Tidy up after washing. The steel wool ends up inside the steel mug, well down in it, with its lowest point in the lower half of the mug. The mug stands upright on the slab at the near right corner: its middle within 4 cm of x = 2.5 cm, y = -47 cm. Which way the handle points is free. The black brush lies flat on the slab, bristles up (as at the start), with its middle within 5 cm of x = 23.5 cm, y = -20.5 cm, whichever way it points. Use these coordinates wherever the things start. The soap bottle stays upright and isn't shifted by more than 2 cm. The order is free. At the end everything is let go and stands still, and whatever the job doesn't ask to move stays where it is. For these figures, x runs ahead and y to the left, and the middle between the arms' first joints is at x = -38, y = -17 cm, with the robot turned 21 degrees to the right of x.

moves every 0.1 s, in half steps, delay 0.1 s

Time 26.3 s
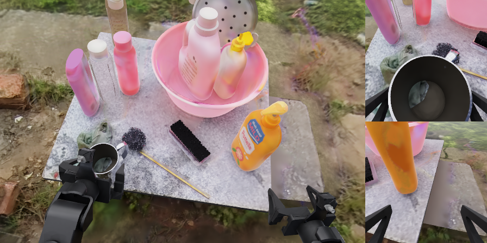C560 R577654293490538592599501510099e601662178 L461660309515553583598500482099e445654194

R531482477482486495500 L501502498497500500463
R563454469479480488500 L498500499500500500477
R572442463473474486500 L500500500500500500486
R579432465475474483500 L498500499500500500486
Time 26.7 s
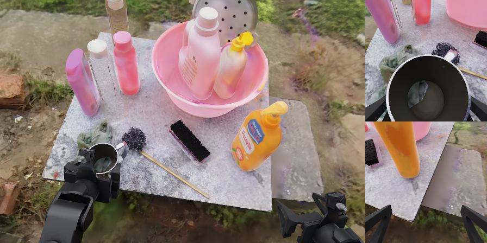C560 R584653285478560577596503526099e613657180 L461660309515553583598499482077e445654194

R575430467476474486500 L500500500500500500486
R563442473482478487500 L500466500
R554452482486484488500e607424519 L500432500
R526472491492492494500e581436513 L540422499504510501490
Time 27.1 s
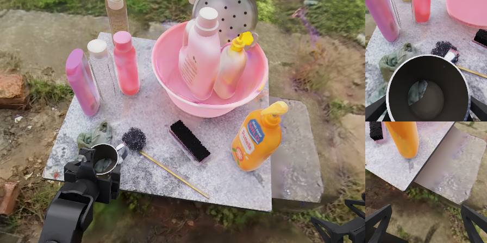C560 R595644278469573561591504541099e633647183 L462659307515558580598499482078e446654195

R513486499500496490500 L579416499512520501490
R493496500 L622444493511530498490
R487498498e522478503 L643474488510534497490
R491496499e532470503 L644490484506534499490
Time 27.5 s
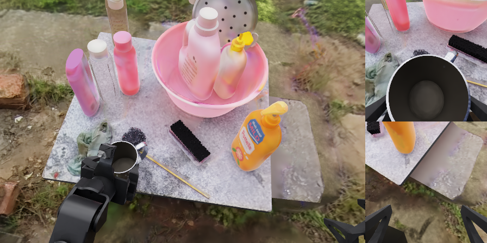C560 R598642279472574561591501541099e643639185 L481652306529556578594499466078e449655198

R495498494500494497500 L640494481506534499490
L639492480506534499490
L638492482506534499490
Re530468502 L637490486506536499490
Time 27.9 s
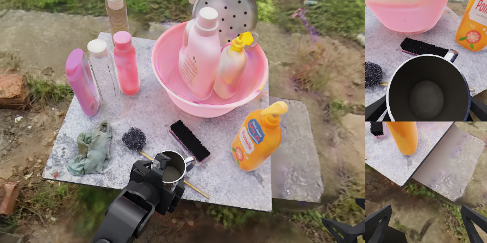C560 R597642279472575560590499543099e646636186 L509653301548555569583498444078e457656202

Re534464504 L635486489503534500490
R505506493496498495500 L632480493503530500490
R498504496 L636474491503530500490
L629476490503530500490
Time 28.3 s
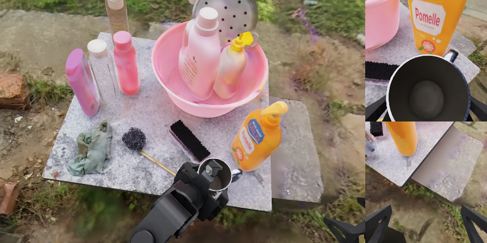C560 R598641279472575560590499543099e649632186 L537652297563554556567498426078e466655209

Re520476502 L619480493503530500490
Re522472503 L572518499503516500490
R504502498 L533550506e491492513
R503498502 L502560501e476496503
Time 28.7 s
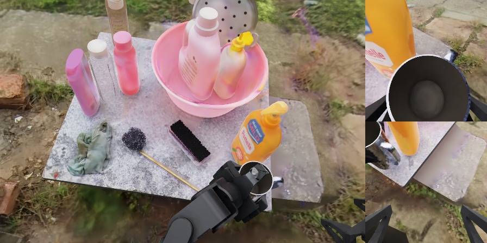C560 R597642278471575560590500544099e650631186 L555653296571551549557499418078e473653216

L488554499497502505490
L490520503
Re510486502 L494506501
Re510486502 L494502501
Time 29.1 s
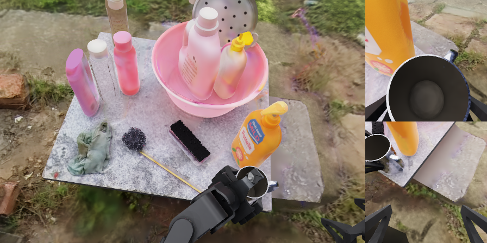C560 R597642278470574560590502543099e651630186 L554659296570553548557499418078e471653216

L496500502
L496500502
L494502501
L494502501
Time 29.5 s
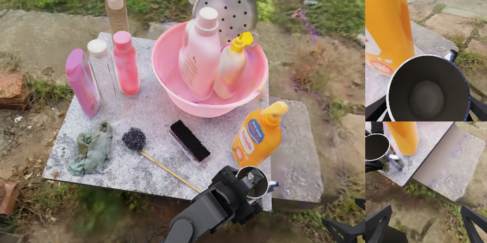C560 R597642278471575560590500543099e652629186 L554659296570553548557499418078e471653216

L496500502
hold
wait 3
L497502500499498502524
L497502500499498502524
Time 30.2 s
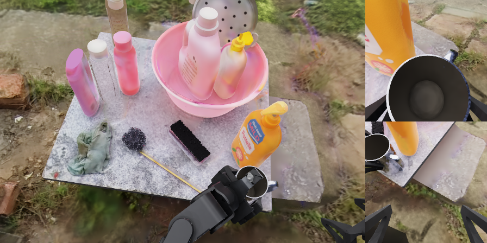C560 R597642278471575560590501543099e652629186 L553660296570553548557499418082e471653216

L500496500501500498518
L503494500
hold
hold
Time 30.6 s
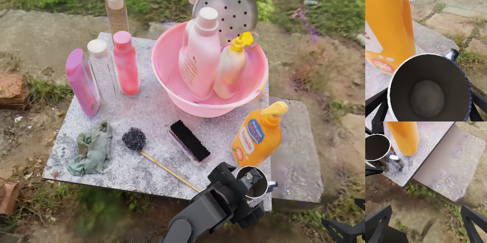C560 R597642278471575560590501543099e652629186 L553660296570553548557499418099e469653215

hold
L483476486
L465454473
L433448470504488498500
L412460472501478498500
L393496479498462499494
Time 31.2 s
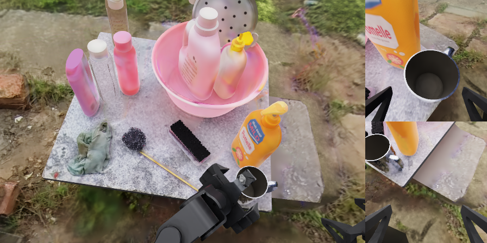C560 R597642278471575560590501543099e652629186 L542653292565555552563499422099e466655209

L381520492501446498494
L377534501498442499491
L379534508497442498495
L387518533498442499493
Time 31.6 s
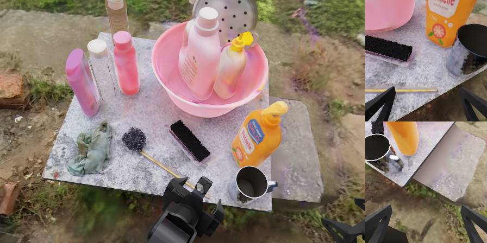C560 R597642278471575560590501543099e652629186 L517659294538556573589499454088e464660196

L401514540497442498500
L417510556497442498494
L420516566495444497500
L419512577495446497494e532486566
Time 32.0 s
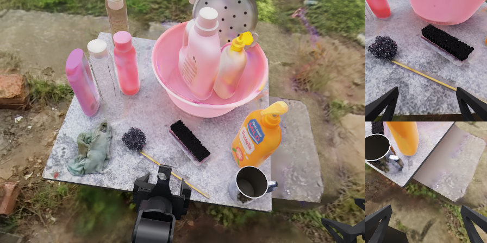C560 R597642278471575560590501543099e652629186 L496662303504558581600500495080e470660196

L417502583496446499500e525476583
L438504567496460502500
L463510550497470498500
L484514523496484499500
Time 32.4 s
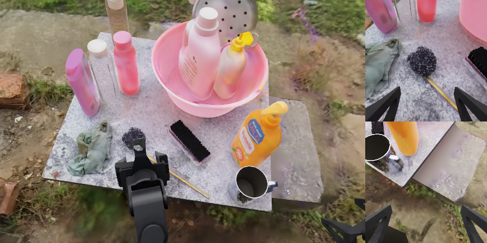C560 R597642278471575560590501543099e652629186 L482661316478558578596500527076e474657206

L499510512e494492515
L501502506e490496508
L504496508
L501496506
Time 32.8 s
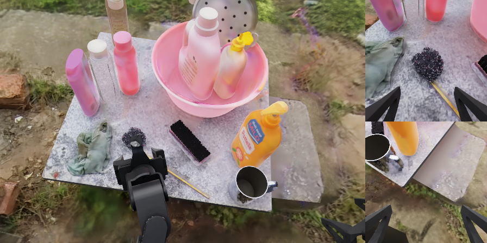C560 R597642278471575560590501543099e652629186 L481663317476559577596500530076e475656209

L501498506
L502498504
hold
hold
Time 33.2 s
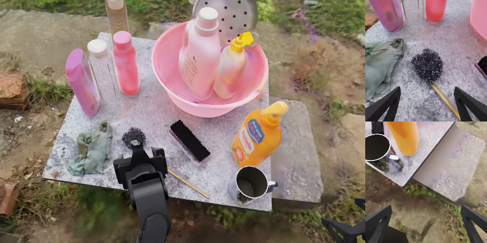C560 R597642278471575560590501543099e652629186 L481662317477559577596500529076e475656209

hold
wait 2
L496512524500486500500
L492526546500470500500
L504536554498476496500
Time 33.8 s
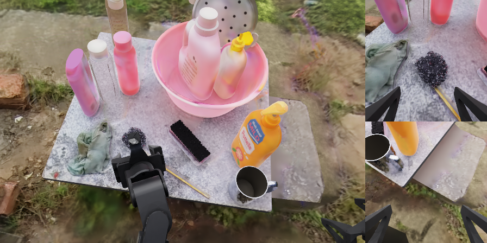C560 R597642278471575560590501543099e652629186 L478663322467557575592501540076e476654213

L505542545496486495500e511470554
L484548533495492497500e482476539
L475540532494500505500
L489524516
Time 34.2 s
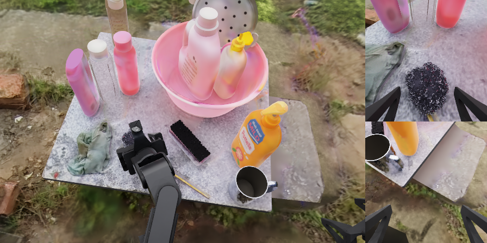C560 R597642278471575560590501543099e652629186 L477670330464559572589500545076e478650222

L499512504
L500506497
L500504497
L500504497
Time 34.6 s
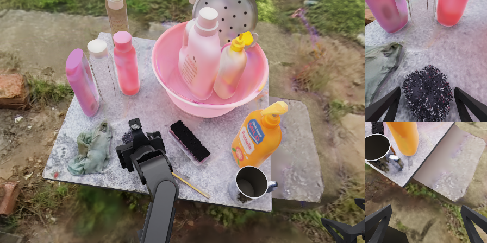C560 R597642278471575560590501543099e652629186 L477671331464559572589501545076e478648224

L500504497
L500504497
L501504498
hold
L501504498
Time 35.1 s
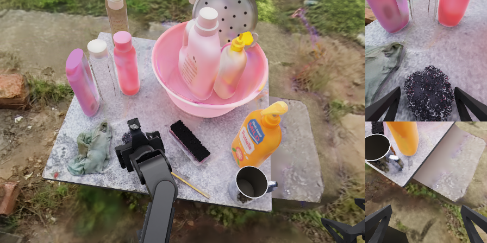C560 R597642278471575560590501543099e652629186 L476671331463559572589500545076e478648224

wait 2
L501500498500500500460
L503500500500500500460
L503498500500500500463
L503500500500500500481
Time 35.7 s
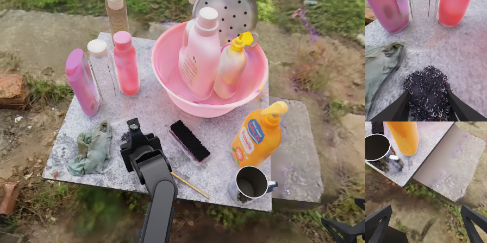C560 R597642278471575560590501543099e652629186 L476671331463559572589500545045e478648224

L502498501502500501480
L500498500500500500480
L501468498
L500432500
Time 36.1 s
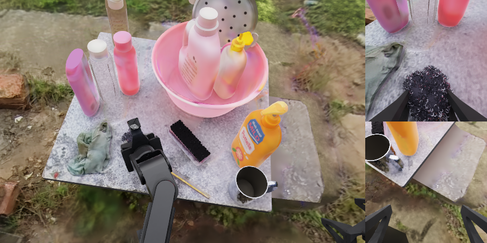C560 R597642278471575560590501543099e652629186 L477671330464562570589501545045e477648224

L516400484501514506490
L535382468498530510490
L547384440495544514490e418502484
L557408415489552516490e416502477
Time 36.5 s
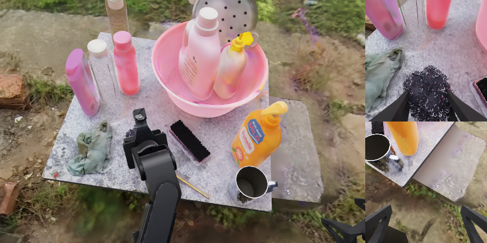C560 R597642278471575560590501543099e652629186 L484653324475567569596506529045e471648223

L571424413485556518490
L584426419486554512490
L601436436486558512490
L600444448485556514490
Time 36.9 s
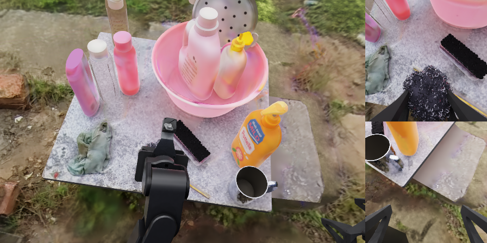C560 R597642278471575560590501543099e652629186 L501644306496578562598517486045e458641227

L603454468487554515490
L587464478487560535490e428316633
L607488480484560530490
L634508479477558518490
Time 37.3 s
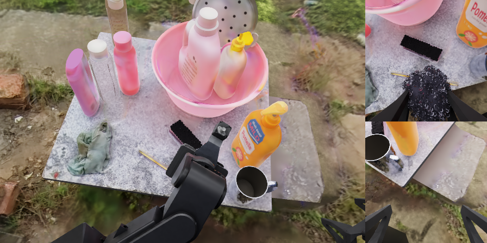C560 R597642278471575560590501543099e652629186 L523637301511586550582521447045e451618245

L631516487476552517490e583436563
L618506500480548518490e584416564
L584496513490536518490
L569506507488526514490
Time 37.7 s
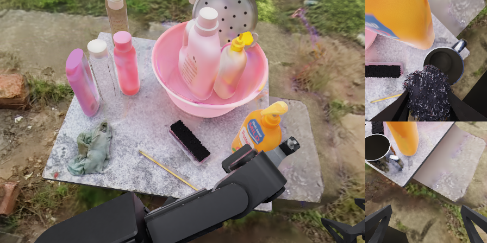C560 R597642278471575560590501543099e652629186 L549638297518593530555516418045e465607255

L531514505491512509490e533462519
L502506511e509470511
L484498513504498505490
L484504508
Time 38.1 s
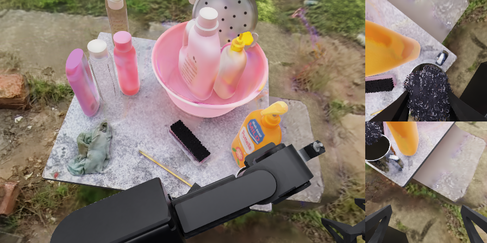C560 R597642278471575560590501543099e652629186 L555639296518595525548514414045e471602259

L487504508
L488504506
L491502506
L495500504
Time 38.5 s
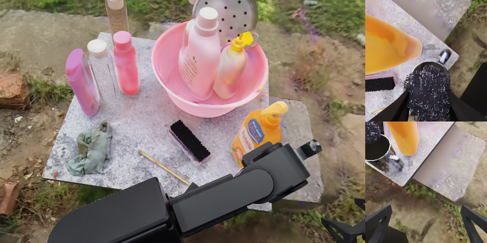C560 R597642278471575560590501543099e652629186 L553640296517595525549514414045e471602259

hold
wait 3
L497522500
L496546502
L492568497e498502499
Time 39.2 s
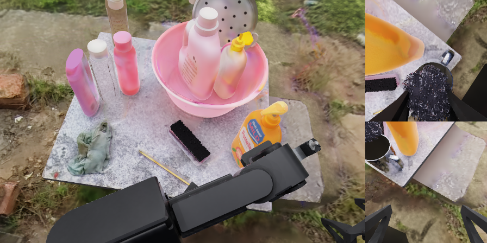C560 R597642278471575560590501543099e652629186 L553641298517594529549517415045e470601259

L494580491493500503490e500504497
L491564491495500507490
L500540497
L503538492
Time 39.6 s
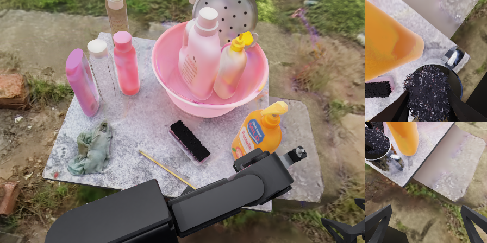C560 R597642278471575560590501543099e652629186 L552651299516595528550516415045e470602258

L503544485e506502499
L503534485e506496502
L499516492
hold
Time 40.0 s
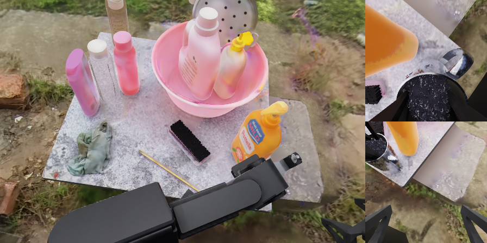C560 R597642278471575560590501543099e652629186 L553656297517595526549515414045e471602258

hold
L501504496
L501504496
L501502496
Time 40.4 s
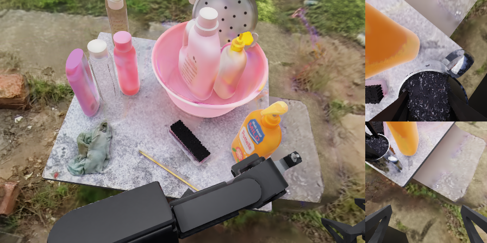C560 R597642278471575560590501543099e652629186 L552656297516595526549515414045e471602259

L501504496
L501502498
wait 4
L501502498500502500514
L501502498500502500507
L500502500500500500505
hold
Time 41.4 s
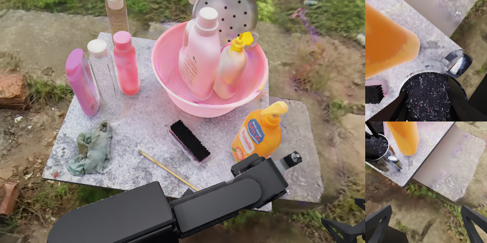C560 R597642278471575560590501543099e652629186 L553656297517595526549515414048e471601259

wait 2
L500470500
L500440500
L489424488503492495500
L480418476507484490500e459458506
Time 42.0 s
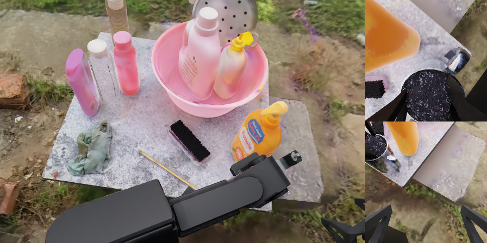C560 R597642278471575560590501543099e652629186 L550651296513596525553515416050e468600259

L454456441506470485505e434490490
L428486418510460485505
L428516411504460481508
L439534420499460480506
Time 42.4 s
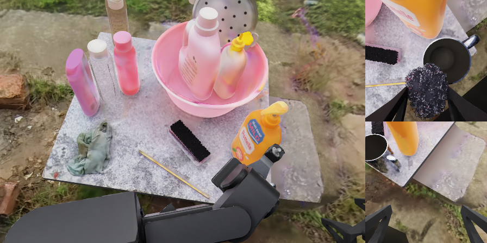C560 R597642278471575560590501543099e652629186 L535647288512593536579513440057e458600257

L456518472503454482507e476518486
L469510505503454482500e494502498
L476502542506452485505
L480496564507450483500
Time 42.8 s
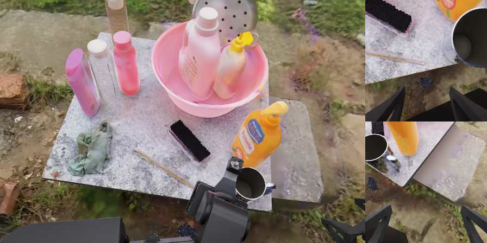C560 R597642278471575560590501543099e652629186 L526651287508591541596504472064e454606253

L483504586507444480500
L489512592504444481500
L489512600501442481506e554536499
L484510603502440480506
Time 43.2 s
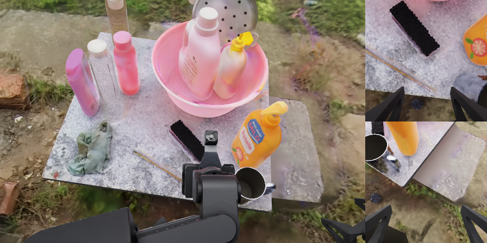C560 R597642278471575560590501543099e652629186 L523652305501587549599494510067e461611253

L481512599501442481506
L483520591497444480500
L486520568497454483500
L488520548496464485500
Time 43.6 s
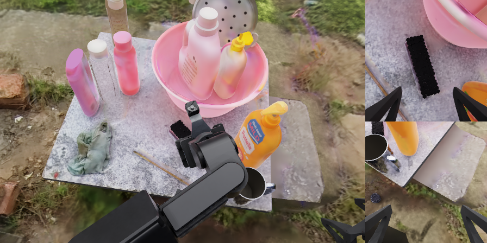C560 R597642278471575560590501543099e652629186 L520652325492585552588482543073e472615253

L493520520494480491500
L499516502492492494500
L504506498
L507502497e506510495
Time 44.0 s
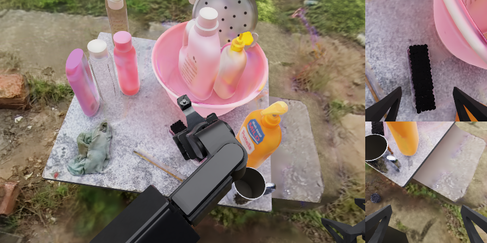C560 R597642278471575560590501543099e652629186 L518654328489586549584481551073e478616253

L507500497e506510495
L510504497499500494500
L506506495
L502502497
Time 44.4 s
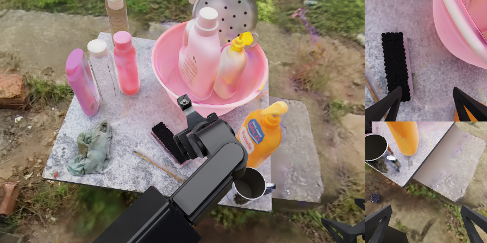C560 R597642278471575560590501543099e652629186 L518654327490587549584480551073e478617253

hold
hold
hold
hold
